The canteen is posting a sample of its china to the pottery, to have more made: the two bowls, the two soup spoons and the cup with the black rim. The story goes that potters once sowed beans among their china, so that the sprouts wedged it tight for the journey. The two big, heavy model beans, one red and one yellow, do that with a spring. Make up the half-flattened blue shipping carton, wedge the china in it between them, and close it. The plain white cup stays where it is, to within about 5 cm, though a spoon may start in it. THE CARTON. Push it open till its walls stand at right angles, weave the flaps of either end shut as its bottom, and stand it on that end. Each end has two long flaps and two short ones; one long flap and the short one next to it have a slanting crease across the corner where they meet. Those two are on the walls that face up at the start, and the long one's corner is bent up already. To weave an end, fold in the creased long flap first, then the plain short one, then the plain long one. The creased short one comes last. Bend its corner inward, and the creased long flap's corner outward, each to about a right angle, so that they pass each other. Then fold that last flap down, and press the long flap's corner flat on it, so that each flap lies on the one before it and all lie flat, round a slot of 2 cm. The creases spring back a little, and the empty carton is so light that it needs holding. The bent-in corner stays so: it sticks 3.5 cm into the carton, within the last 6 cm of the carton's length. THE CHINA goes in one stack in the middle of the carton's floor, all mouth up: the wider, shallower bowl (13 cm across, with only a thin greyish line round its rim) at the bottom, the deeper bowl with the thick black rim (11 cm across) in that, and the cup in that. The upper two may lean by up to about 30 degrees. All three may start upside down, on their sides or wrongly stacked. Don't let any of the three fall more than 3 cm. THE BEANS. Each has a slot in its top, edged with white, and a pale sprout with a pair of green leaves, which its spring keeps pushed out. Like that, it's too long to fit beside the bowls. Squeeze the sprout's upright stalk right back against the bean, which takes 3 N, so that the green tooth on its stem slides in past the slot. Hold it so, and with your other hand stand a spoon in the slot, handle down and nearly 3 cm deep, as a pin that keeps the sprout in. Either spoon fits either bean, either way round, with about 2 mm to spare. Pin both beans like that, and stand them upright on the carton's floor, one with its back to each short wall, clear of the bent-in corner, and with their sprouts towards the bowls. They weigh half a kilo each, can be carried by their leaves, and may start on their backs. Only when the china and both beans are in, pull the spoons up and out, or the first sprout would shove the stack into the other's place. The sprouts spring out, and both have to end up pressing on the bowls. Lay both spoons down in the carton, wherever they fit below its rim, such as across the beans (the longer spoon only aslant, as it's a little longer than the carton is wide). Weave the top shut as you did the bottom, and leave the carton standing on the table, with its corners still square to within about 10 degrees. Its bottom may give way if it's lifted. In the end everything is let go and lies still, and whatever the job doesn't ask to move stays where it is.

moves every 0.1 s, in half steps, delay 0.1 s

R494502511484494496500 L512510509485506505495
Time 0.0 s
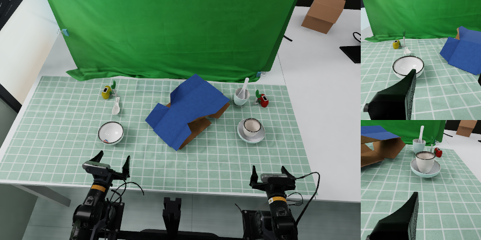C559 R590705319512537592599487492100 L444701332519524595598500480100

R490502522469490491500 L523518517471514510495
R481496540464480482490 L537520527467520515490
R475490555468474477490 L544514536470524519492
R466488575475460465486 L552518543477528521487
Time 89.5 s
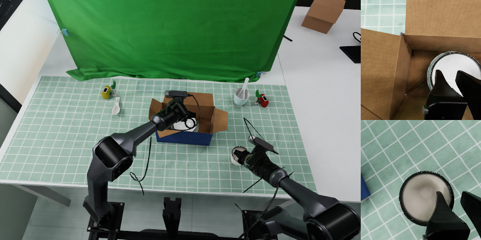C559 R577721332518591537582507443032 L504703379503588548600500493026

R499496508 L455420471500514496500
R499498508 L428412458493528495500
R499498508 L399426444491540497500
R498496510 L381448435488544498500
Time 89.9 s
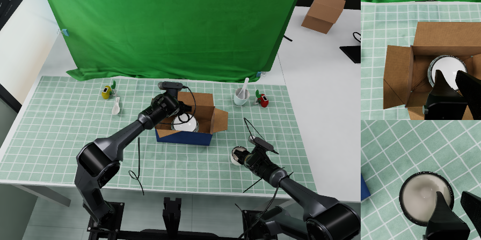C559 R577721332518591537582507443032 L496685376514585550598495481026

R498496510 L373476428491544501500
R498496510 L376488426494542498500
R498496510 L378500425501536496500
R498496510 L380504426507532494500
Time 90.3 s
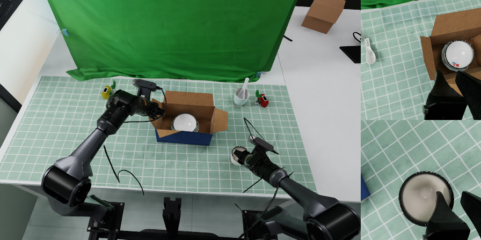C559 R577721332518591537582507443032 L473679367526585546592493461026

R498496510 L387512430513522494500
R499496508 L392518434517516494500
R500498506 L403526440521506495500
L410532443524500498500
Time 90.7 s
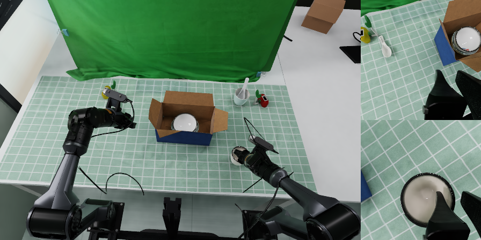C559 R577721333518591538582508443032 L454679358531580551589494454026

L421544449524494498500
L425556455522492499500
L458544470513496499500
L489526483506500496500
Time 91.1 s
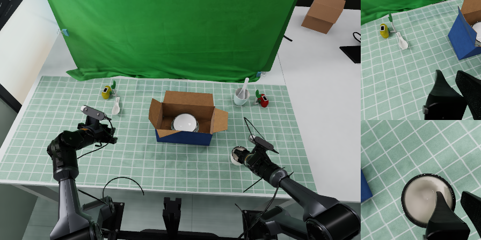C559 R577721333518591539582508443032 L437686350526572565592503460026

L508512490500504494500
L511510493498502493500
L512510492498502493500
L514512492498504493500
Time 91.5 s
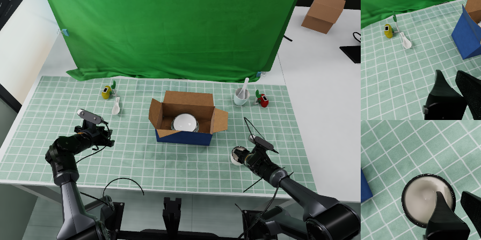C559 R577721334518590539582508444032 L437686350526571566592503460026

L514512492498504495500
L514512492496504494500
L514512492496502494500
L512512492496502494500
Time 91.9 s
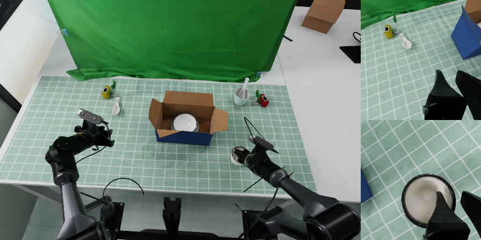C559 R577721334518590539582508444032 L437686350527570566592503460026

L512512492496502494500
L512512492496502494500
L512512492496502494500
R500500500500500500468 L512512492496502494500
R500500500500500500468 L512512492498504495500
R500500500500500500482 L512512492498504495500
R500500500500500500492 L510510491498504495500
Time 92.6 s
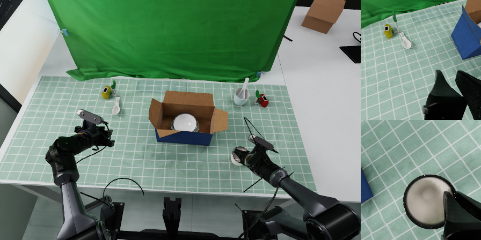C559 R577721334517590539582509444009 L437686350527570566592503460026

R500500500500500500492 L511508493498502495500
R500500500500500500492 L511508493498502495500
R501492498 L512508492498502495500
R501484498 L509508493498502495500
R500484500 L509510493498502495500
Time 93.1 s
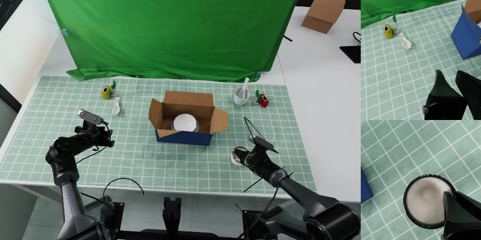C559 R577721334517590539582508444009 L437686350527570566591503460026

R497486501 L511510493498504495500
R499486502 L511510493498504495500
R497488501 L511508493498502495500
R497488501 L511508493496502494500
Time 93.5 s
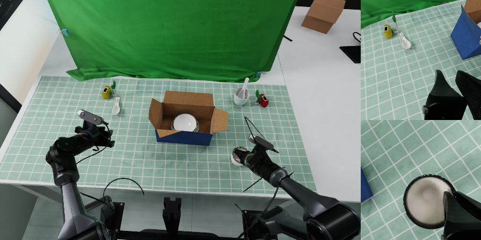C559 R577720333518591538582508444009 L437686350527570566591503460026

R497488501 L511508493496502494500
R497488501 L509508493497502497500
R497488503 L508508495
R499488502 L508508495
R499490502 L508508495
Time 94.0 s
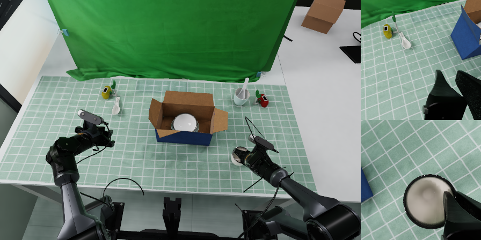C559 R577720333518591539582508444009 L437686350527570566591502460026

R497490501 L507508494
R497492501 L507508494
R497492503 L507508494
R497492503 L507508494
R497492503 L507508494
R497492503 L506506496
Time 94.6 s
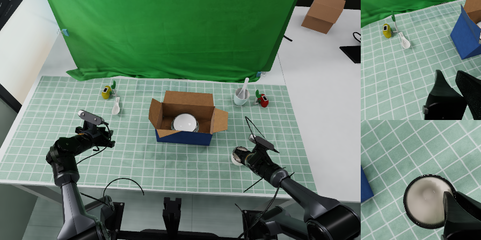C559 R577720333517591539582508444009 L438687349527570566591502460026

R497492503 L505504498
R497494501 L503502497
R500496500 L503500497
L504500500
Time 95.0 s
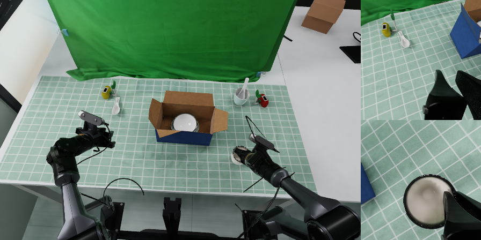C559 R577719334517590539582509443009 L438687349528571565591502460026

L504500500
hold
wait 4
L538500525488516498494
L571500550478528496494
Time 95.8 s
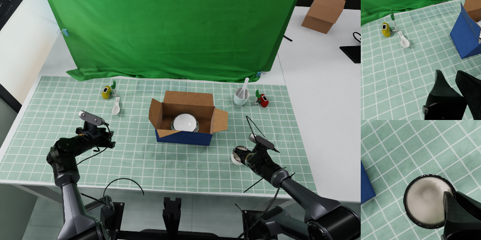C559 R577719334517590539582509444009 L440687350530571564590501457024

L593492573476526502490
L597492585476518508492
L598490594485504512491
L598488598493492514494
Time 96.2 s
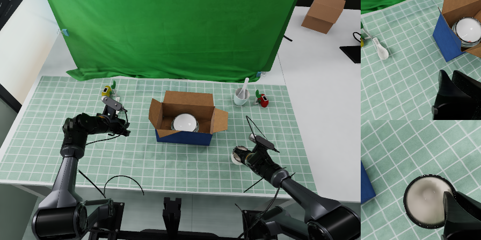C559 R577719334517590539582509444009 L458687361538580546582494443010

L599490603500480511490
L600492605505472508493
L593506611509464503500
L587518615512458502500
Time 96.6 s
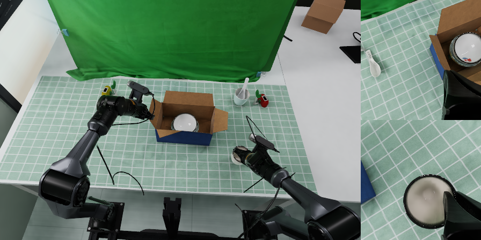C559 R577719334517590539582509444009 L476687376527584548588498452000

L554526590511470500500
L523528564509482499500
L491524541507494498500
L475522533507498498500
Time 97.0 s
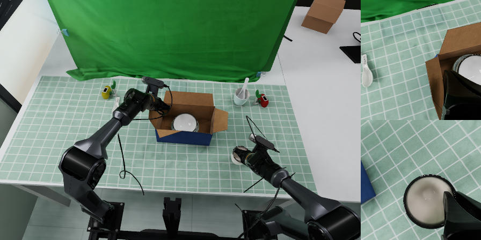C559 R577719334517590539582509444009 L483694386520583552593500464000

L464526527506498500500
L462534522
L475526516
L484514513
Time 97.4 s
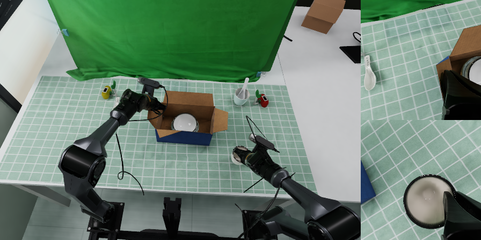C559 R577719334517590539582509444009 L478697389520582554593500464000

L490508511
L492506510
L492506510
L492506510
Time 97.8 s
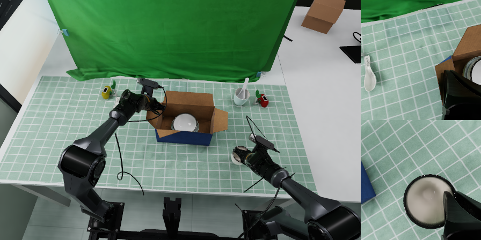C559 R577719334517590539582509444009 L478698389521582554593500464000

L492506510
L492506510
L493506508
L494504504
L497502503
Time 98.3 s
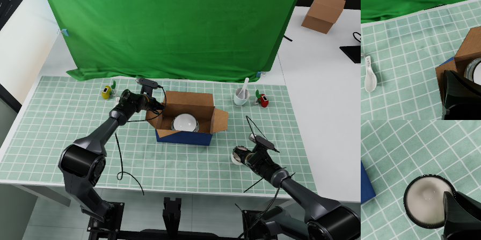C559 R577719334517590539582509444009 L477698390520581555594500465000

hold
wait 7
R500480500 L500474500
R500460500 L499450497
R494422493517494506492 L467434498517494494521
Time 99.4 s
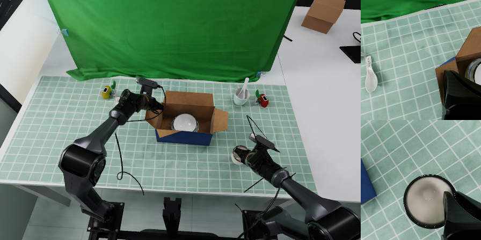C559 R577716334517590540582509444009 L476697390520582554594501465000

R491398484533486514492 L435428497536486488521
R476378489541476517492 L404460499543478486529
R462370499541468515492 L391494500541474487517
R442372517533460508492 L389530501533474491521
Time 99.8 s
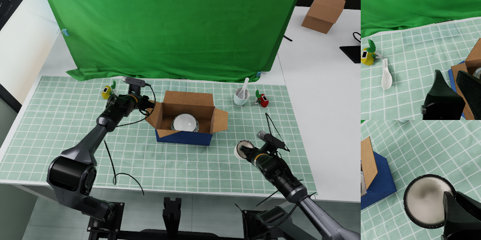C559 R575697332505581558585527455009 L462692390517569570597501475035

R429374529525456503492 L392548503526474493514
R417388546517452495492 L399560507521474495517
R409398556510452491492 L406566512518476496512
R400420569503450486492 L415580517511478498506
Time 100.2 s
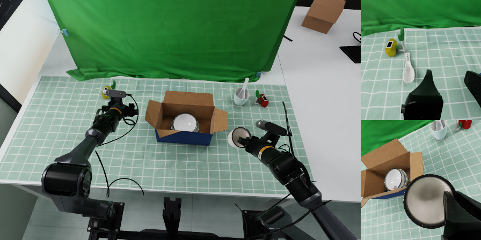C559 R563675339488573568593531482009 L443704391506561579600501491059

R394436578500450483492 L422592520505480498500
R389456587498450482492 L435602527501484498500
R388470591496450482492 L445606533499484497500
R390492596495452483492 L469568525501490498500
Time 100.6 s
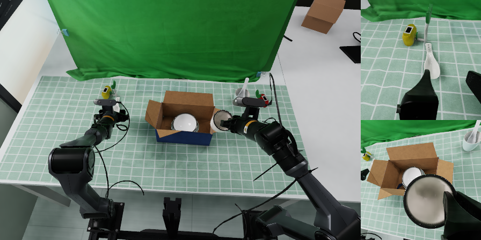C559 R545667353478576561597521508009 L430722394498562579600501502060

R392510596495454483492 L488526515
R400538597493458485492 L498496510
R407556596491462484492 L502488507
R418580589488468487492 L502490505
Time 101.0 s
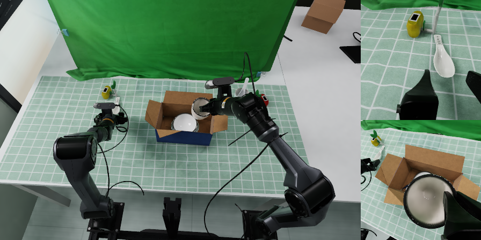C559 R528671370472581551594512531009 L429727395496562578600501504060

R429594582485474488492 L502490505
R455568552490484492492 L502490505
R480534525495492496492 L502492505
R495504509 L502492505
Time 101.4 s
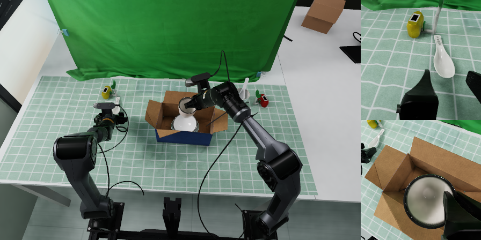C559 R520684379473587541591509541009 L429727395496562578600501504060

R496492505 L502492505
R496494505 L502490505
R496496505 L502492505
R496496505 L502492505
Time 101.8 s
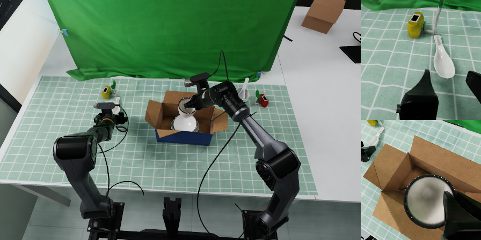C559 R520684379473587541591509541009 L429727395496562579600501504060

R496498505 L502492505
R499500504 L502492505
R499500504 L502492505
R497500503 L502492505
R499500504 L502492505
R499500504 L502492505
R499500504 L503494503
R499500504 L501494503
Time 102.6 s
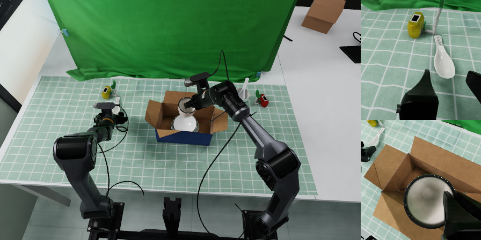C559 R520683379473587541591509542009 L429727395496561579600501504060

R499500504 L501494503
R497500503 L501496503
R499500504 L501496503
R499500504 L501496503
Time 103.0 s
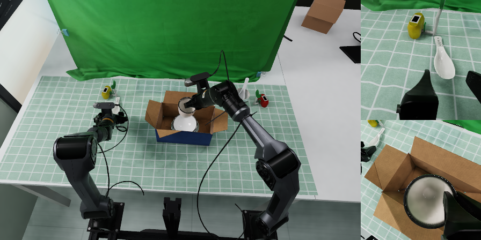C559 R520683379472587541591509541009 L428727396496561579600501505060

R499500504 L502496501
R499500504
R499500504
R499500504
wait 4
R499518504496500499492
R496536505491502497492
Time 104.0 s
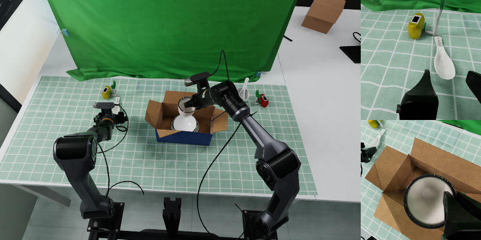C559 R520683380472586542591510541009 L428727396496561579600501505060

R496552505489502494492
R499558504489502494492
R499560502492500497492
R499564502
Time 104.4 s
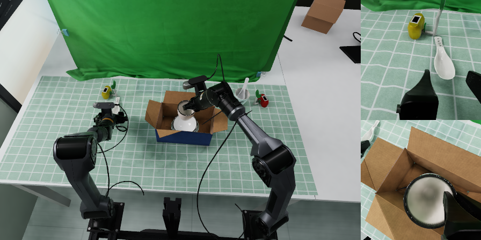C559 R519692380474589537591509541009 L428726396496561579600501505060

R499568502
R499568504
R499568504
R499566504
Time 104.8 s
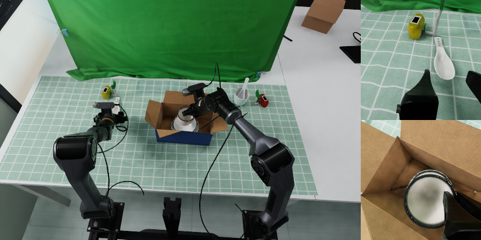C559 R519704380474590536591510540009 L428726396496561579600501505060

R499552504
R499536502
R499526502
R500522500
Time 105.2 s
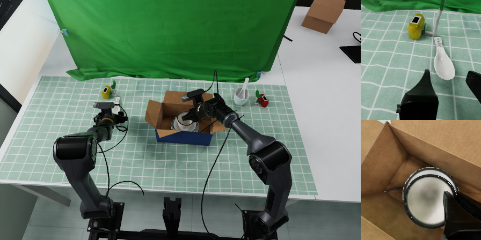C559 R519711380474590536591510541009 L428726396496561579600501505060

R500516500
R500510500
R501506498
hold
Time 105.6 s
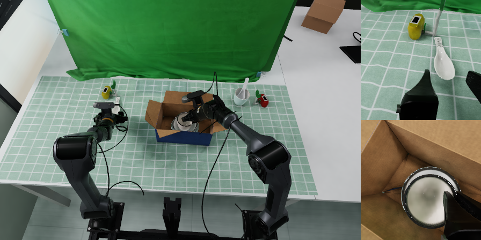C559 R519713381474590536591510541009 L428726396496561579600501505060

hold
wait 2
R500502500501502498514
R500500500501502498505
hold
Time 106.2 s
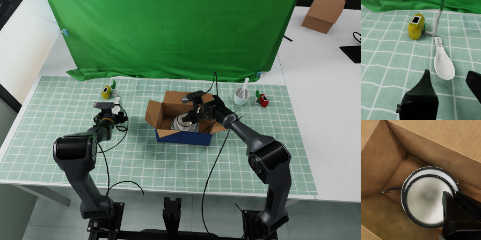C559 R519713381474589537591510540016 L428726396496561579600501505060

hold
hold
hold
hold
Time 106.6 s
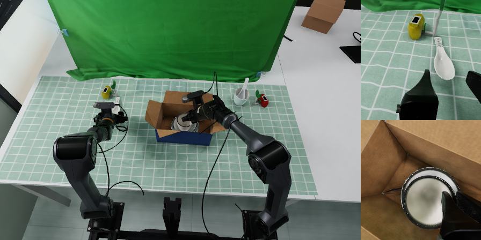C559 R519713381474589537591510539014 L428726396496561579600501505060

R501502498500498500512
R501502498500498500512
R499502497500500500507
hold
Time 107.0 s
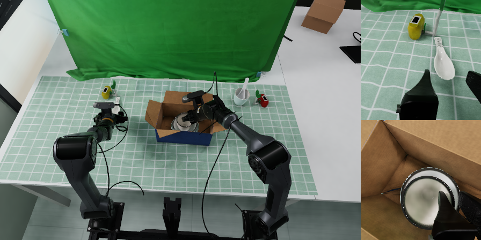C559 R519713381475589537591510539025 L428726396496561579600501505060

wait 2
R501486496
R501472496
R501458496
R501450496
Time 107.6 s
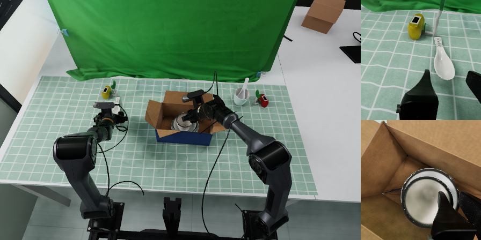C559 R519710381474589538591510539025 L428726396496561579600501505060

R502432494
R503416492
R536398501520504499516
R570390507542510501516
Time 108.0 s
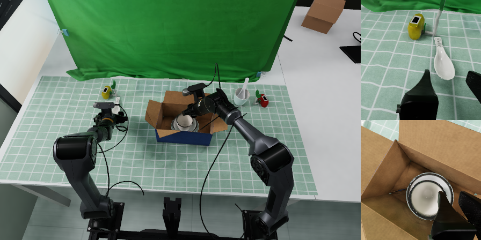C559 R520698381474588540591509540033 L428726396496561579600501505060

R609412517556514497521
R636436531562518495515
R651470537557520491519
R655490536552518492513
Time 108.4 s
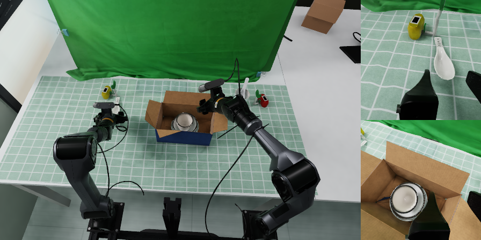C559 R540686384481571568595494532060 L428726396496561579600501505060

R654506534546514491516
R650516532539512493511
R646526533532510495516
R644534532529508496511
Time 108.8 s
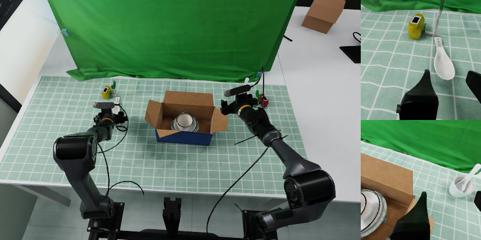C559 R566689389490554583597485521081 L428726396496561579600501505060

R639546532523504500515
R635564533516502504511
R627578532511498510508
R622584532510496514500
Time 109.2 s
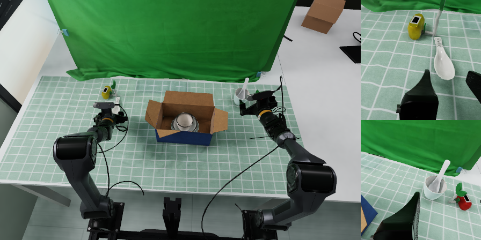C559 R590698395492544590597483517097 L428726396496561579600501505060

R613592533509494521500
R607594540511490521500
R590602546511486523500
R576612547513482524500
